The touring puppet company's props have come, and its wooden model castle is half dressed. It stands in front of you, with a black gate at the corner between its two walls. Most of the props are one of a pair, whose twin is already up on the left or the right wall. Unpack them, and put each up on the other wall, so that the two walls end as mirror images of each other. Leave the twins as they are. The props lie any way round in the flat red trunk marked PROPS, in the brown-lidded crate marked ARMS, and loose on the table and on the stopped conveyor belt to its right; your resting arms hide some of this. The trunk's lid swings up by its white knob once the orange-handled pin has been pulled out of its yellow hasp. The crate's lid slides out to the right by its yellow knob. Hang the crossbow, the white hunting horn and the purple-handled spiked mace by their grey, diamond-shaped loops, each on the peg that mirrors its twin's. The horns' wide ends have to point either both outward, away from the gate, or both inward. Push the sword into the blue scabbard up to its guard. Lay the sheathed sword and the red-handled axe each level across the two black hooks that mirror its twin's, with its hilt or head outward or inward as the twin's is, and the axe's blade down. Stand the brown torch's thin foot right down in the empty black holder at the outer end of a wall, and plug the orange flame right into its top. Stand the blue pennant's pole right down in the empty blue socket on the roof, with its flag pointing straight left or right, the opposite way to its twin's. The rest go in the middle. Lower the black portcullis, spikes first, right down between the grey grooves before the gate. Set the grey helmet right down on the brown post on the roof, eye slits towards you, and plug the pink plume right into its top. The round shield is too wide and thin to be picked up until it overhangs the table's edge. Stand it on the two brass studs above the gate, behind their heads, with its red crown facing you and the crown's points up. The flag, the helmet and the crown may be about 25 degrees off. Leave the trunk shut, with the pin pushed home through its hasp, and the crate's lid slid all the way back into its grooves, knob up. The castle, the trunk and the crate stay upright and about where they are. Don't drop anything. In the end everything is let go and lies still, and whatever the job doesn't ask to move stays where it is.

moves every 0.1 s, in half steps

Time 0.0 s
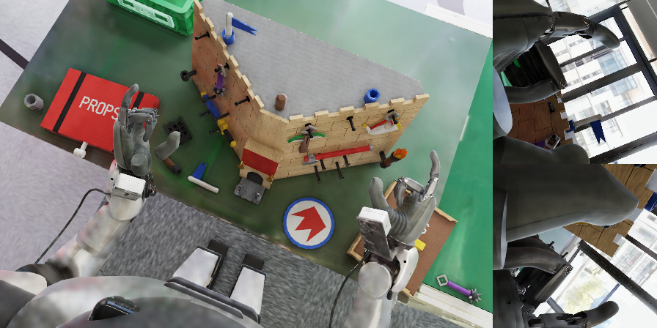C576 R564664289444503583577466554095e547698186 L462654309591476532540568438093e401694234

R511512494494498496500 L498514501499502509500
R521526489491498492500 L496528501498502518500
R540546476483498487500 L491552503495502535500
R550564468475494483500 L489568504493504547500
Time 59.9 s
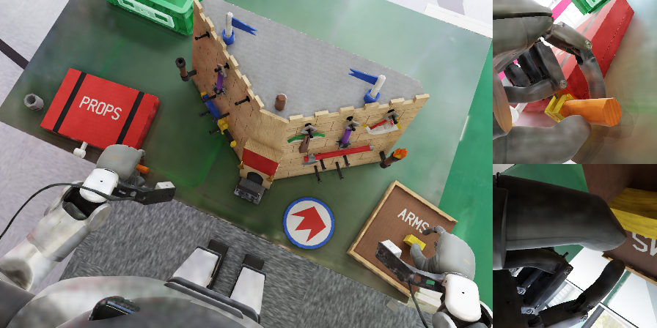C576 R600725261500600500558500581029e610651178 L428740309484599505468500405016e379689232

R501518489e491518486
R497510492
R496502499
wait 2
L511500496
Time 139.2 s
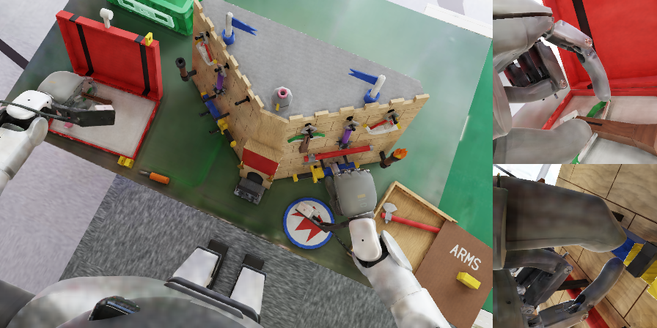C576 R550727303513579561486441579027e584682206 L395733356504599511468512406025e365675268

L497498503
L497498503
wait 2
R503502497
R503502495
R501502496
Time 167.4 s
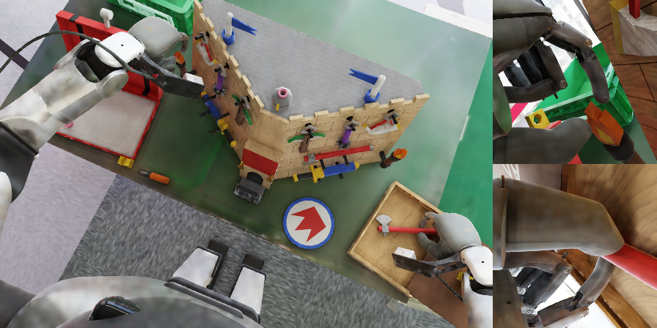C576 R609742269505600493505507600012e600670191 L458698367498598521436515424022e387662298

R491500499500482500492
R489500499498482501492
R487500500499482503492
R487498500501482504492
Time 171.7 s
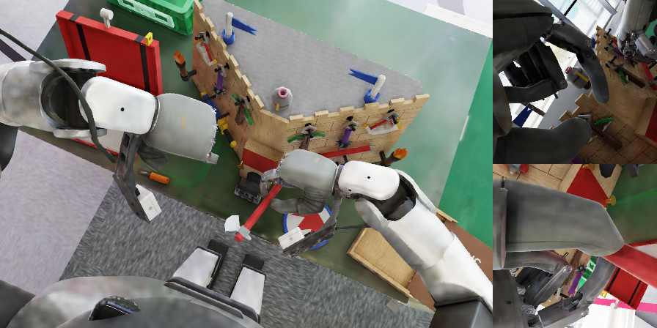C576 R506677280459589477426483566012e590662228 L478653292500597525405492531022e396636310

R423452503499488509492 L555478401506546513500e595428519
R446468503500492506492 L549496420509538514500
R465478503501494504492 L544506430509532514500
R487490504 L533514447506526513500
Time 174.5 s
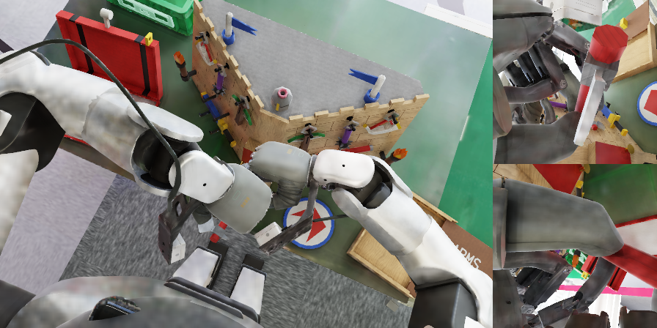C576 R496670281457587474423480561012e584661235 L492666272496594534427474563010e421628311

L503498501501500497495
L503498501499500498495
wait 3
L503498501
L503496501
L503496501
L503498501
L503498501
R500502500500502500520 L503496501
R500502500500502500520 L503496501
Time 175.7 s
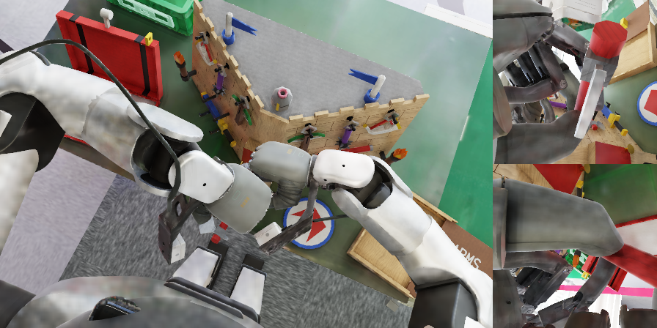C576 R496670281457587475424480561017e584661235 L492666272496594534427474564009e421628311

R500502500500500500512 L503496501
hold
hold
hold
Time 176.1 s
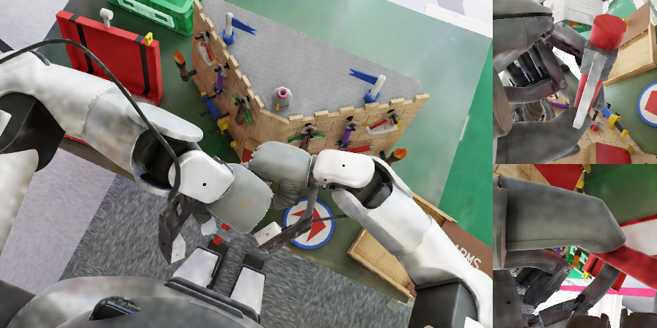C576 R496670281457587475424480561024e584661235 L492666272497594534427474564007e421628311

hold
R503502497
R505500496
R510490499
R514480504
R518464511
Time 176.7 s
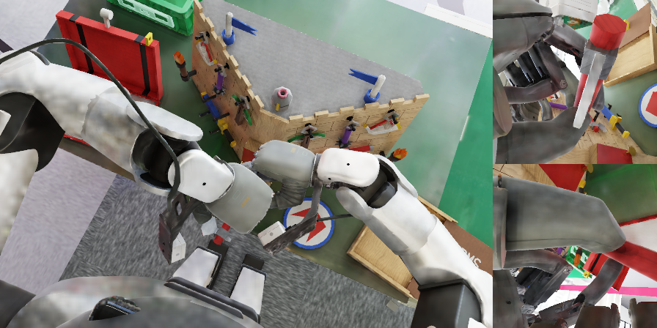C576 R498669281457587474423480561024e585660235 L492666272497594534427475564007e421628311

R522456514
R521464512
R515476508
R508488504e511482502
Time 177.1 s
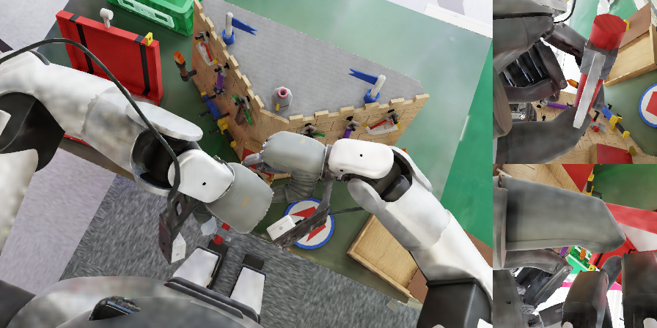C576 R501661283457587474423480561024e586656236 L492666272497594534427475564007e421628311

R505494503e509486501
R505502503
hold
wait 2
R514508504497506499500
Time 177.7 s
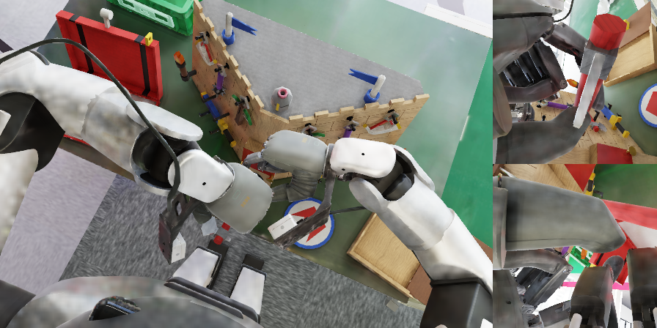C576 R502661283457587475424480562024e587655236 L492666272497594534427475564007e421628311

R526514508497510499500
R534518507497512499500
R538518506497512499500
R551526502497516497500 L496510514503494497498
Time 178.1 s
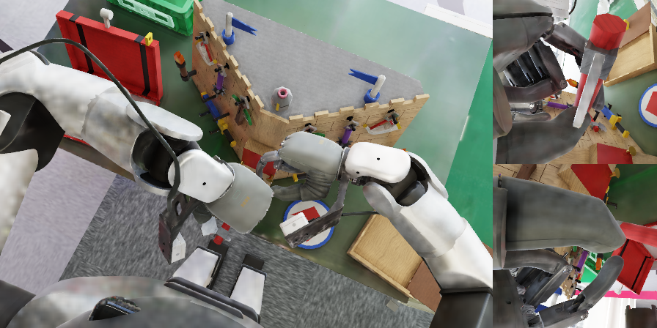C576 R509665284456587477429483568024e592656231 L492666273498594535426475563007e420628311

R565532499497520497500 L491520530506486492498
R586544492496526495500 L482538553509476484498
R598550484496530493500 L475548570514470478498
R604554475496532493500 L466558581514464474498e406586485
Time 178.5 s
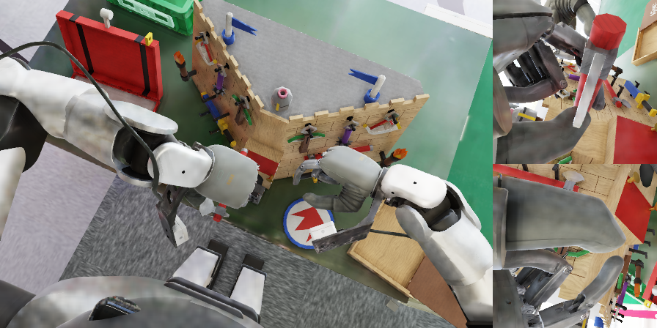C576 R527674283456588483443487581024e601657217 L489674286503590544413481545007e408636311

R602554472496530493500 L464564588516460471498e402598472
R603556467493530492500 L460570587514456472498
R602554465495532491500 L461568589516456471498
R604554463495532491500 L457566591520456472498
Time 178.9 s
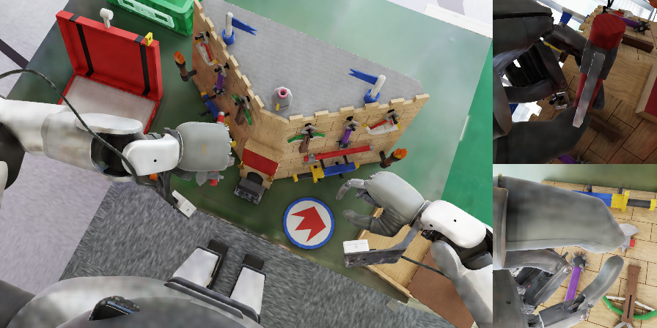C576 R549686276458590490462493592024e608655198 L482686307506581558401498514007e389652304

R603554461492530490500 L454570589520456472498e433574438
R600552460494530489505 L453572586520456472498e447574436
R602552459494532489505 L453574586520452472498
R604554456492532488500 L462564574519458475498
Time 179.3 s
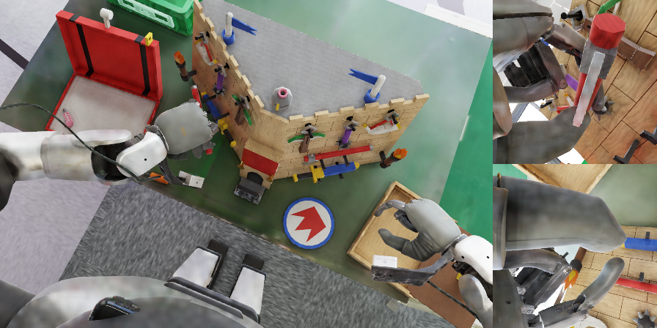C576 R570696268464593495483498599026e611649183 L473699326500568573404520482006e379664293

R604552456494532487500 L472556562518464477498
R601554455494532489500 L488538538511474484498
R600554453492532490500 L498526520506484487498
R602554451492532488505 L505508509504494492498
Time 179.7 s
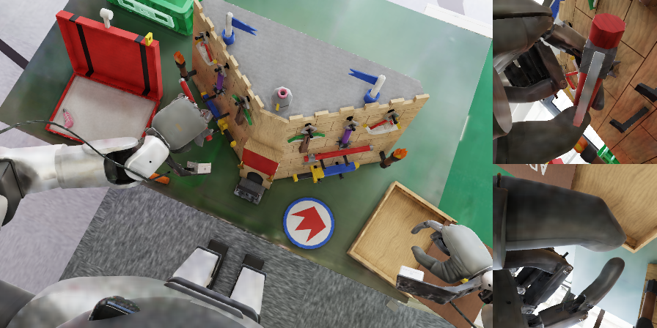C576 R592707260471596500507502600027e612644174 L470706334495562578410532469006e380671288

R602552451494534487505
R598552448494534487500 L504496499
R598552446493534485500 L504496499
R597552444495536485500 L504496499
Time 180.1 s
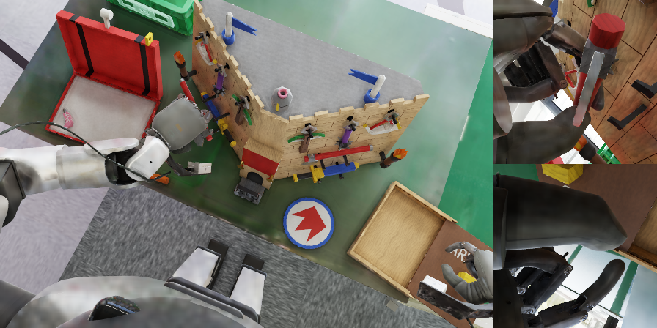C576 R613717250482598503532503595029e612642169 L470707334495562578411532469006e380671287

R597550444496538487500 L504496499
R584548448496536487500 L502496499
R569542455496532487500 L503498501
R542534469497524492500
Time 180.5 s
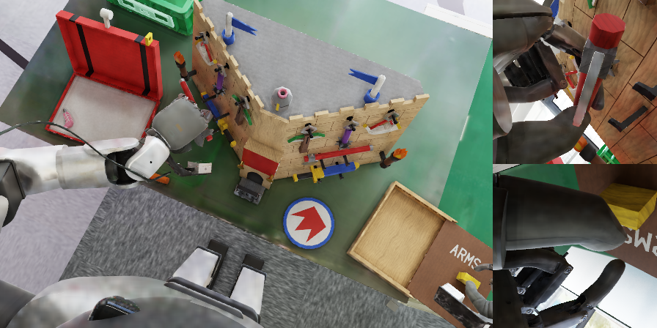C576 R629725240492600504554501584029e611643168 L470706334495562578411532469006e380671287

R526524478499516496500
R509514490499508498500
R503506497
hold
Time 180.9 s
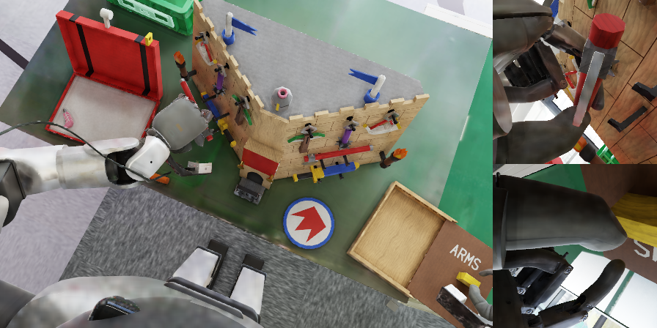C576 R632727238494600504559500581029e611644168 L470706334495562578411532469006e381671287

R496502499
R496502499
R497502499
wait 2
R496514501497500497500 L505500503500502500498
R494526502494500494500 L511500507502506499498
R491534503494500494500 L519502513
R493534504496500493500 L523506513
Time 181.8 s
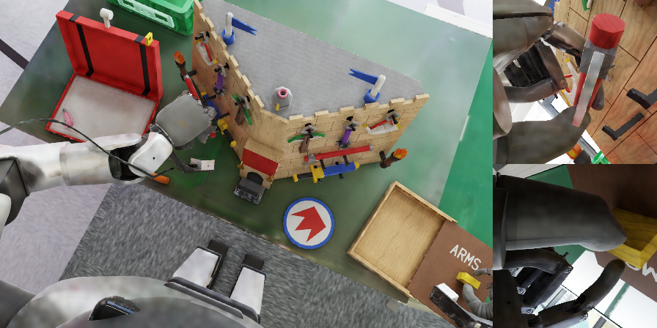C576 R631733238499600500558500581029e610647169 L473706336497561579410533471006e383671288

R495530504 L528506514
R499522503 L528508514
R504512505500502500488 L522512509
R503508509500500500488e493518498 L516514505
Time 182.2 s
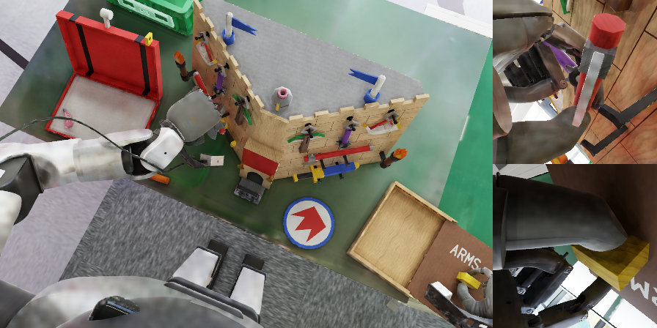C576 R631737239500600500559500581024e609651171 L478708339497561579410533471006e388672289

R503502508500500500476e494514496 L510518503
R500502500500502500481 L507520502
R497504499500500500486 L504518501
R497504499498500501486 L504516499
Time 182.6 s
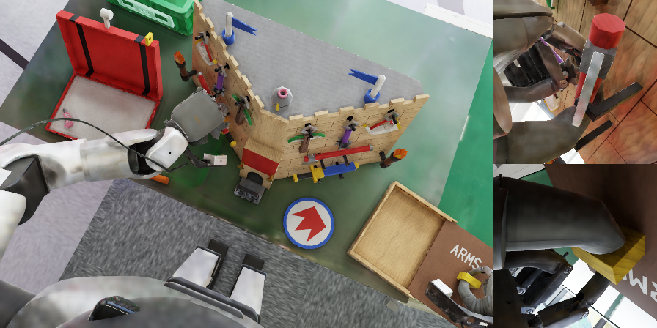C576 R631737240500600500559500581017e608652170 L479711340497561579410533471006e390673289

R497504499498500501486 L501510497
L499506496
R485498507 L499504496
R474496515 L499504498
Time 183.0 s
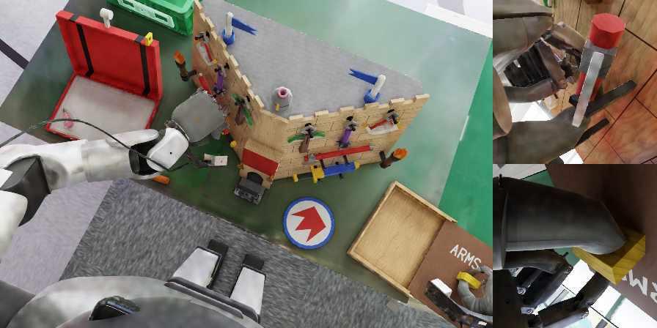C576 R631736240501600499559500580017e609652170 L480712339497561579410533471006e391673289

R455494530
R444494540
R437496545
R437498545
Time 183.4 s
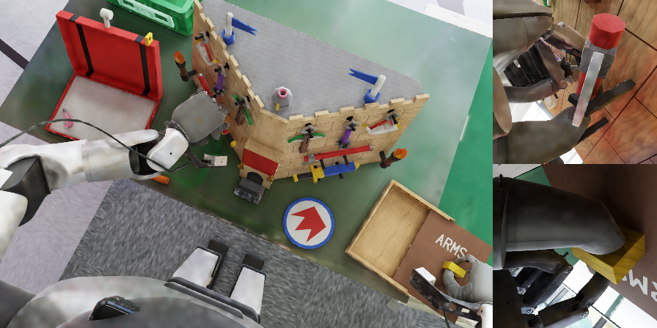C576 R621735247501600499560500580017e608653171 L480712339497561579410533471006e391673289

R436498543
R434500543
R436500543
R436500543
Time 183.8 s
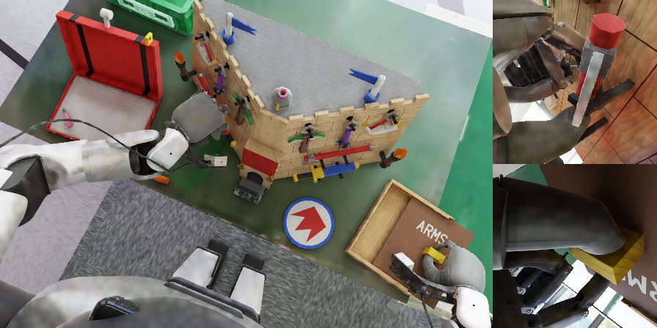C576 R610735256501600499559500580017e607657174 L480712339497561579410533471006e391673289

R445500538e484534510
R453500531e483532506
R465502522
R472500518
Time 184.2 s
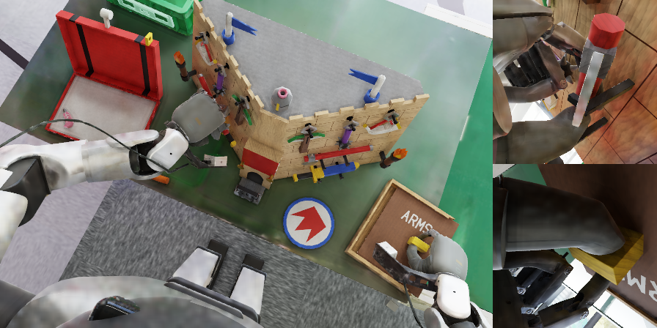C576 R602735261501600500559500581017e605661176 L480712339497561579410533471006e391673289

R484500510
R489500504
R494502502
R496502501
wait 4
R496498499
R496498499501502502490
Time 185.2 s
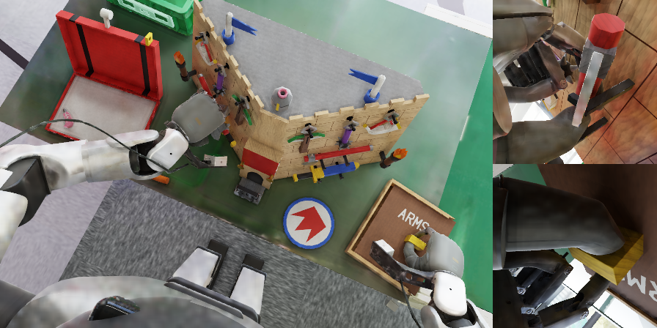C576 R601735262500600500559500581017e605662176 L480712339497561579410533471006e391673289

R497498499
R500502500
R496506506498496501490
R493510511
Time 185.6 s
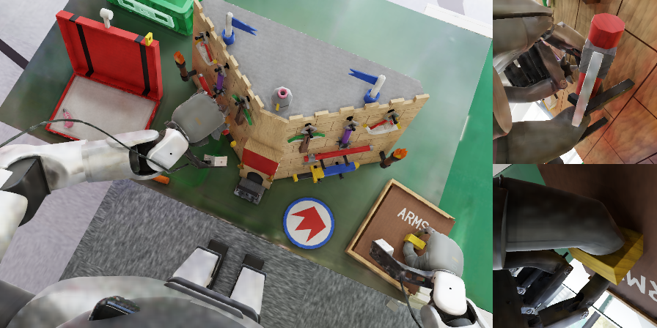C576 R600735263500600500558500581017e605662177 L480712339497561579410533471006e391673289

R492506507
R500500500500500500490
R500500500
hold
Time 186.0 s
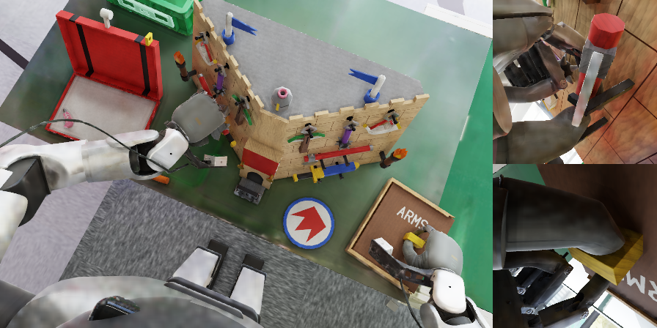C576 R600735263500600500558500581017e604663177 L480712339497561579410533471006e391673289

hold
hold
R498500501
R494500502
R492500503
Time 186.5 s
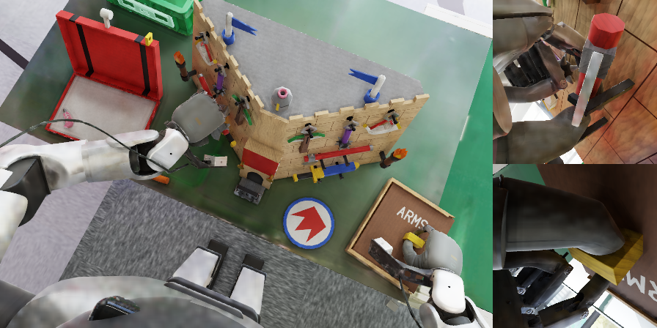C576 R600735263500600500558500581017e604663177 L480712339497561579410533471006e391673289

R493500504
R495500504
R496500501
R496500501
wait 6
R498500501 L500500500500500500514
